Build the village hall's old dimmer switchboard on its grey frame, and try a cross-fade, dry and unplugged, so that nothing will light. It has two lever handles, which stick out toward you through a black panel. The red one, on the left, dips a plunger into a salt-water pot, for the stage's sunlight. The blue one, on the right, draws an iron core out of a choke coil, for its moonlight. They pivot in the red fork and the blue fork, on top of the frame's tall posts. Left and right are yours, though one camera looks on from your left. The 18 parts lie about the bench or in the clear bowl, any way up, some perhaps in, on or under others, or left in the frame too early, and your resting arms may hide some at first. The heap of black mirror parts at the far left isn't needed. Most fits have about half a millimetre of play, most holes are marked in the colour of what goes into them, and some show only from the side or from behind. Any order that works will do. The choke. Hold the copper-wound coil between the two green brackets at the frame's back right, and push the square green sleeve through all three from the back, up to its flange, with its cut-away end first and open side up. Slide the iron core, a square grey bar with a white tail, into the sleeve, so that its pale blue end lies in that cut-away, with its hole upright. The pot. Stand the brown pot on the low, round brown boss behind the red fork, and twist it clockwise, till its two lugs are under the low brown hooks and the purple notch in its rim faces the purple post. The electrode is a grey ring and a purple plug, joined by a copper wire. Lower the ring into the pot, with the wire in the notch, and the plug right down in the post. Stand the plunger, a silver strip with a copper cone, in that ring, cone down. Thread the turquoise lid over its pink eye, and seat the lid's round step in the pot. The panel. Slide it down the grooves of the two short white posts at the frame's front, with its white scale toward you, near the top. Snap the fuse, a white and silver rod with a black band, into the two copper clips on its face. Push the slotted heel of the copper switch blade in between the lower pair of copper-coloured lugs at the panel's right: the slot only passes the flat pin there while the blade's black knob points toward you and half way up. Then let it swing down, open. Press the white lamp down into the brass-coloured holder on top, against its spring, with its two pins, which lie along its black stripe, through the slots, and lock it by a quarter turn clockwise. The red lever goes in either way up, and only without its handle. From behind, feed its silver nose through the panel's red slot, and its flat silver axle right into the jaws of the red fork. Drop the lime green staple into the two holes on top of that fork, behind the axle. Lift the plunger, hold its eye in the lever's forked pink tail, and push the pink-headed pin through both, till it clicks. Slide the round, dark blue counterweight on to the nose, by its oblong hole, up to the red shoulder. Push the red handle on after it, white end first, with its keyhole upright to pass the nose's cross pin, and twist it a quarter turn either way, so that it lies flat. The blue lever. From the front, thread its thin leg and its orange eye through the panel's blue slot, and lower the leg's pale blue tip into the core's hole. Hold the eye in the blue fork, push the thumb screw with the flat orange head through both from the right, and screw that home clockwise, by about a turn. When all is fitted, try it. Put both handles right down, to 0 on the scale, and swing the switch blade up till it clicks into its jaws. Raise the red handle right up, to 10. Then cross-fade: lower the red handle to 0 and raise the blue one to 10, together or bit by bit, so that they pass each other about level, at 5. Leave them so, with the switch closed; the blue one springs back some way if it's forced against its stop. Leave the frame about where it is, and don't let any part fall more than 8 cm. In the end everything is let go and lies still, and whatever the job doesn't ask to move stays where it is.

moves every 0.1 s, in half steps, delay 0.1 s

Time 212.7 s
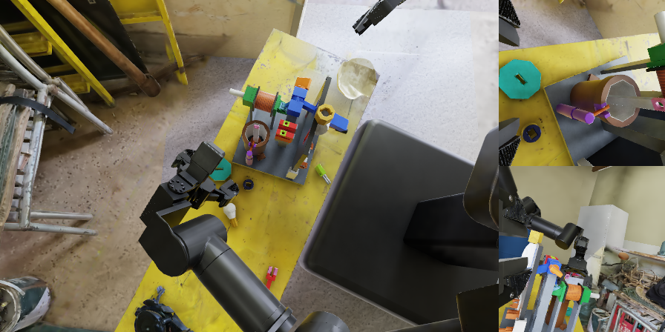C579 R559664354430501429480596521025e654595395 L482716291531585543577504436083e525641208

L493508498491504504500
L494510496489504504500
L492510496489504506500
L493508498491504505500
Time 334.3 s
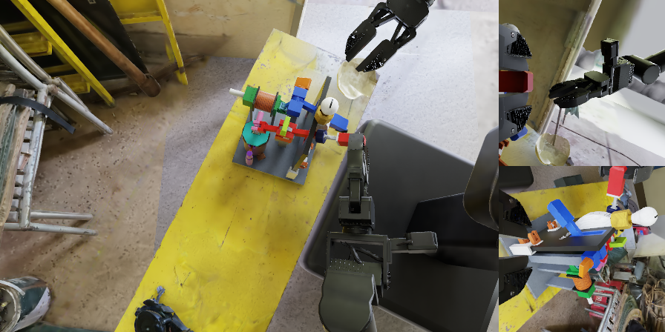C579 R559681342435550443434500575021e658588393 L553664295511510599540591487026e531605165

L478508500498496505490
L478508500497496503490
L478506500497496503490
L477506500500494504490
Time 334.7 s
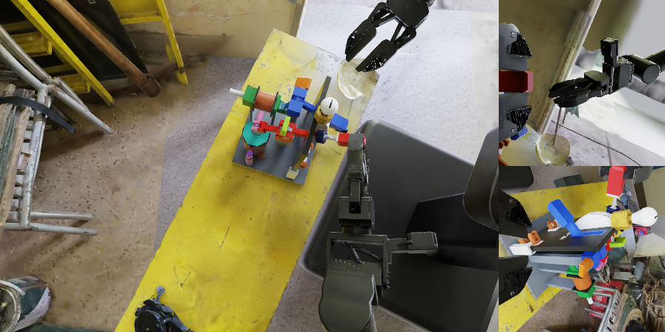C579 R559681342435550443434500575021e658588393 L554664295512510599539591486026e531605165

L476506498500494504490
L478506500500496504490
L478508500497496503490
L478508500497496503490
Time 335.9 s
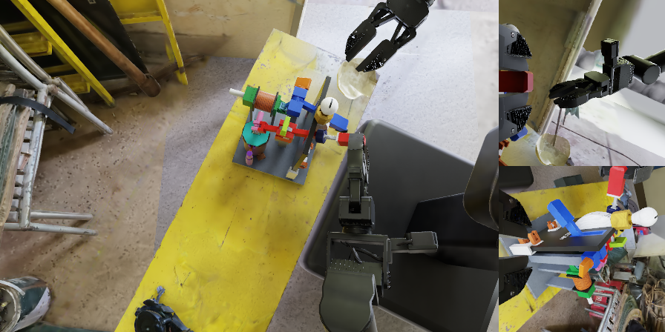C579 R559681342435550443434500575021e658588393 L553664295511510599539591487026e531605165

L478508500497496503490
L478508500497496503490
L478506500499494503490
L476506498500494504490
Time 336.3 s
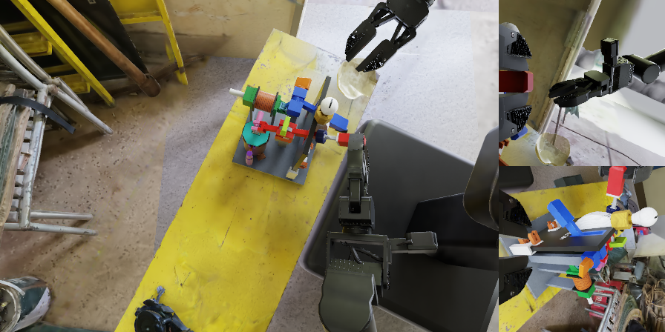C579 R559681342435550443434500575021e658588393 L554664295511510599539591487026e531605166

L478506500498496505490
L478508500498496505490
L478506500499496503490
L476506498499494503490
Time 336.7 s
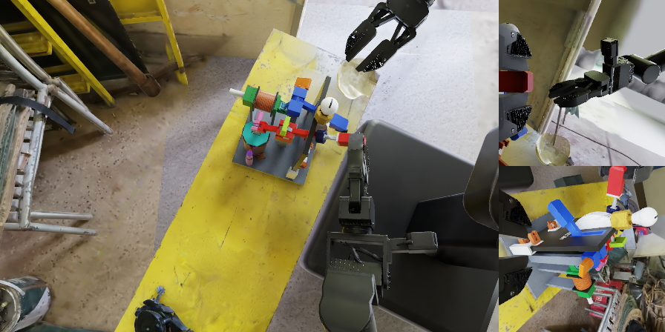C579 R559681342435550443434500575021e658588393 L554664295511510599539591486026e531605166

L478506498500496504490
L478508500498496505490
L478508500498496505490
L478506500497494503490
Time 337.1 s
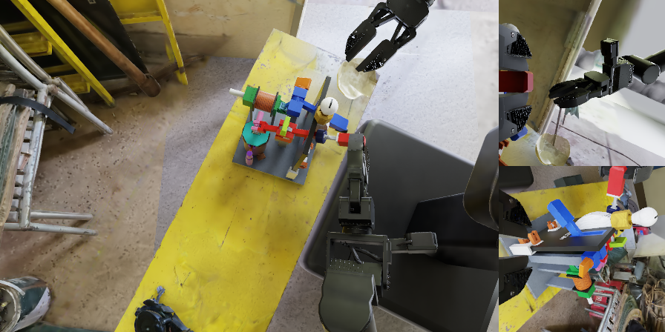C579 R559681342435550443434500575021e658588393 L554664295511510599539591487026e531605165

L477506500499494503490
L476506498499496503490
L478508498
L478508500498496505490
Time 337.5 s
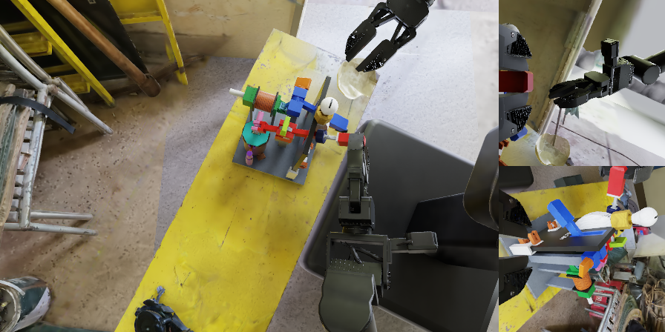C579 R559681342435550443434500575021e658588393 L553664295511510599540591487026e531605165

L478508500498494505490
L478508500500494504490
L478506498499496503490
L478508498
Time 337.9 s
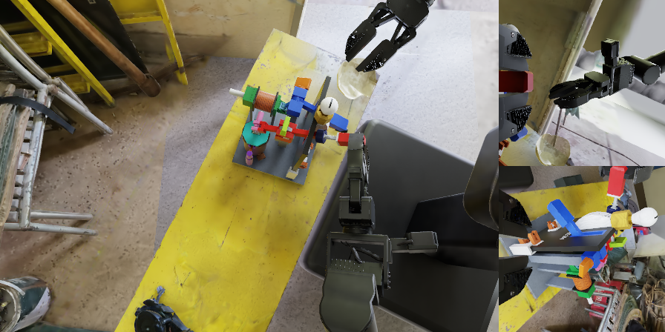C579 R559681342435550443434500575021e658588393 L553664295511509599539591487026e531605165

L478508498498496505490
L478508500498494505490
L478508500498494505490
L478508498
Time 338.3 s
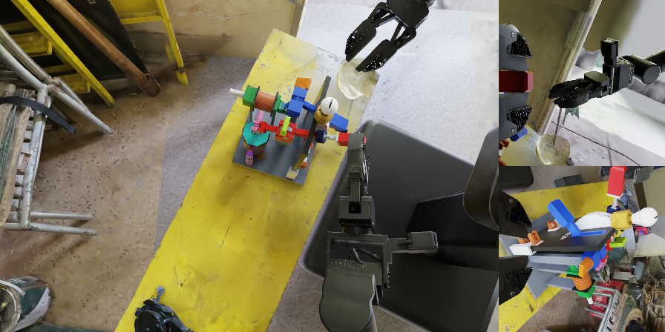C579 R559681342435550443434500575021e658588393 L553664295511510599539591487026e531605166

L478508498
L478508498
L483504496501500502490
L487502494501504502490
L490500495502506499490
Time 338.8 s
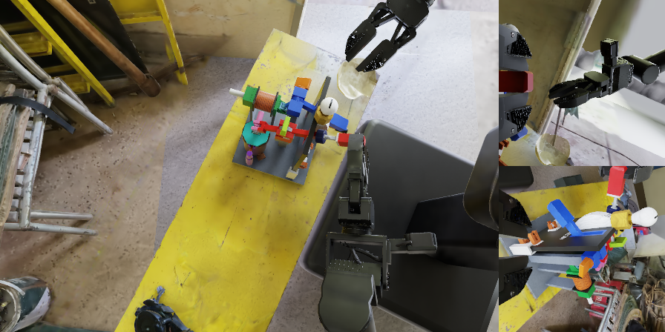C579 R559681342435550443434500575021e658588393 L553664295512509599539591487026e531605166

L495496498502504499490
L499496498503504501490
L501494497504506500490
L503494497504506499490
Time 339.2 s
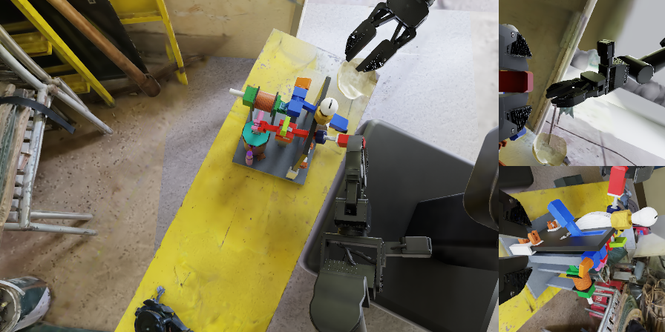C579 R559681342435550443434500575021e658588393 L554663294516507598540591487026e530604166

L502496499
hold
hold
hold
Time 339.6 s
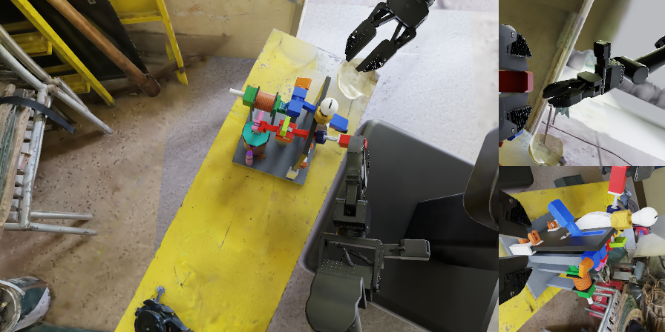C579 R559681342435550443434500575021e658588393 L554663294518507598540591487026e530604166

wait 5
L499498498500504500490
L497496499500508500490
L492500501
L491502504
L493504503
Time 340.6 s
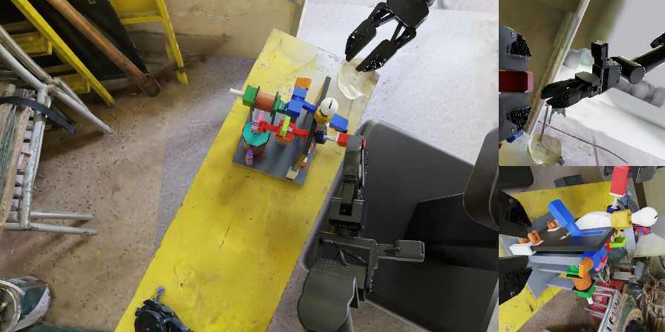C579 R559681342435550443434500575021e658588393 L553663294521507598539591486026e529604167

L493504503
L494502502
hold
hold
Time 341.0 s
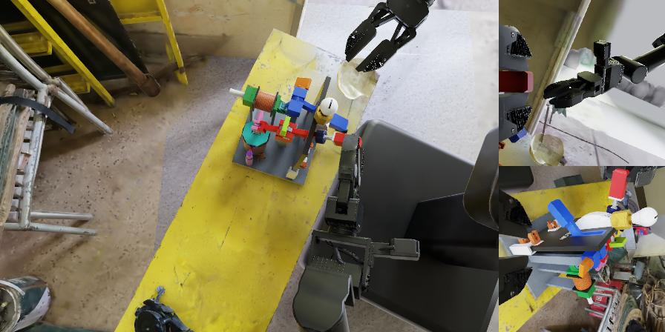C579 R559681342435550443434500575021e658588393 L552663295521507598539591485026e528604167

hold
L494502502
L489506504
L491504504
L493504503
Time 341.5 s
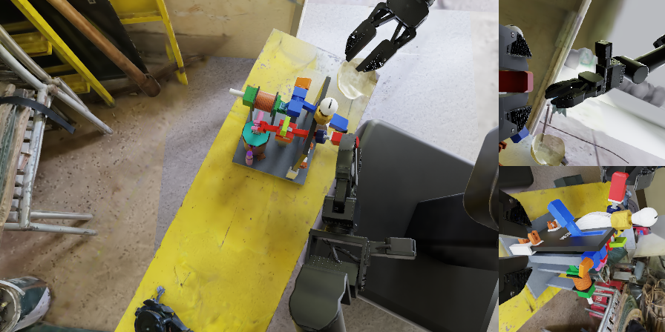C579 R559681342435550443434500575021e658588393 L550664295521507598539591485026e527605168

L493504503
L489504504
L494502502
L492502501
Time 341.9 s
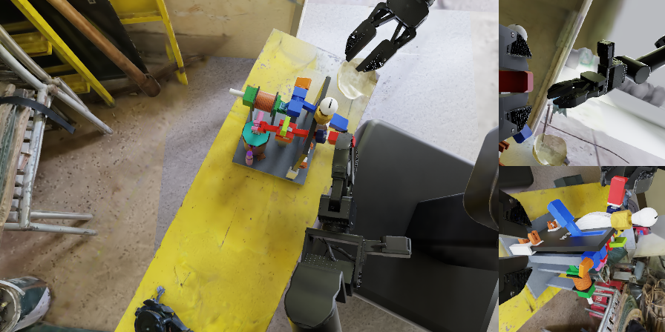C579 R559681342435550443434500575021e658588393 L549665296521507597539591485026e527605169

L490504502
L488506502
L493504503
L496502501
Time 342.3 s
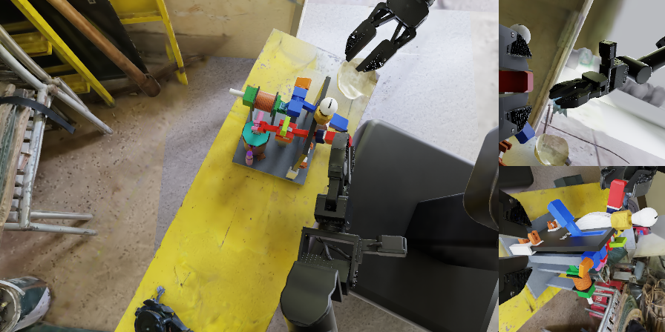C579 R559681342435550443434500575021e658588393 L548665296522506597539591485026e526605170

L496500500
L496500500
L496500500
L496500500
L496500500
L496500500
L496502501
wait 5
L498502501495500504490
L498504501489502506490
L499502498488504507490
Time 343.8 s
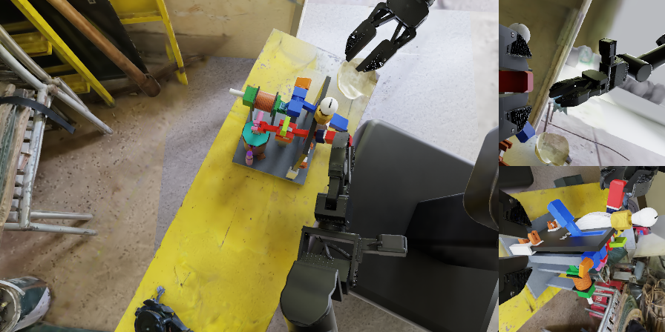C579 R559681342435550443434500575021e658588393 L548665296522509597538591483026e526605169

L499502498488506507490
L499502498483508506490
L498500501479510508490
L498498501478510508490
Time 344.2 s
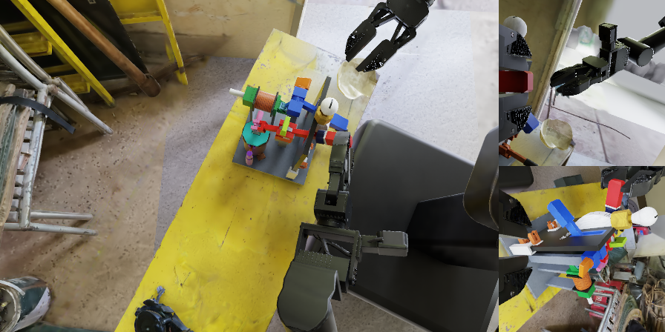C579 R559681342435550443434500575021e658588393 L548666296527521594533590470026e527602168

L498498501478510510490
L498498501478510510490
L498498501478512508490
L498498501478512508490
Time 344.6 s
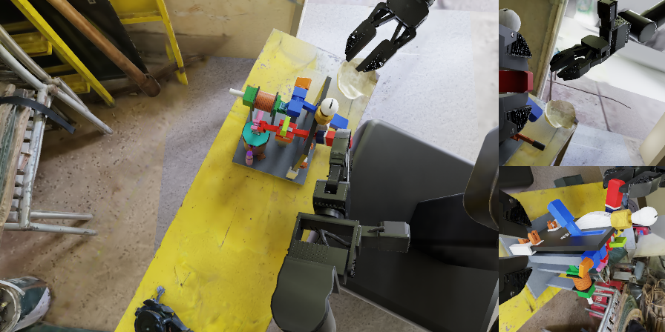C579 R559681342435550443434500575021e658588393 L548667296532539587525585453026e527599167

L498498501478512510490
L499498503478510510490
L499498503478510510490
L499498503478512510490
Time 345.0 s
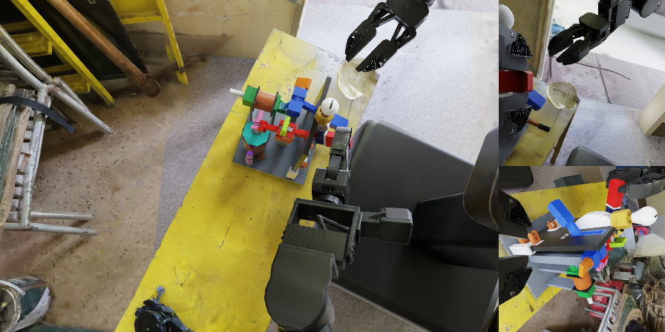C579 R559681342435550443434500575021e658588393 L548667295536556575515576436026e524597170

L498500501478512508490
L499500503478512508490
L499500503478512510490
L498500501478512510490
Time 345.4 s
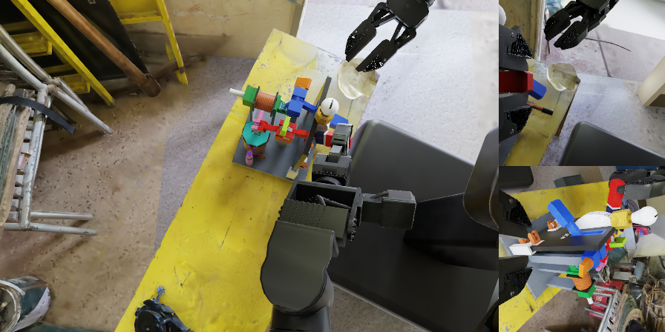C579 R559681342435550443434500575021e658588393 L548667295538568563506566425026e520596174

L498500501478512510490
L499500503478512510490
L499502503478512510490
L498502501478512510490
